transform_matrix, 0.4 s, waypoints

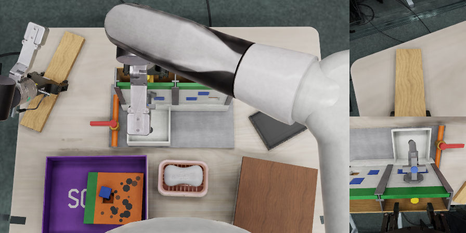R 465 56 214, 11 0 -99, 5 100 1, 51. L 521 315 16, 46 -19 -87, -37 -93 1, 55. Camera 145 -1 1092, 25 0 -97, -1 -100 0
right matrix: -0.993 0.050 0.107 0.465 0.050 0.999 0.003 0.056 -0.107 0.008 -0.994 0.214; gripper: 0.051
left matrix: 0.807 -0.372 0.459 0.521 -0.320 -0.928 -0.189 0.315 0.496 0.006 -0.868 0.016; gripper: 0.055

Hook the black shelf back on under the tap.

right matrix: -0.945 0.322 0.053 0.464 0.325 0.943 0.065 0.009 -0.029 0.078 -0.996 0.230; gripper: 0.052
left matrix: 0.807 -0.371 0.459 0.520 -0.320 -0.929 -0.187 0.315 0.496 0.004 -0.868 0.030; gripper: 0.043
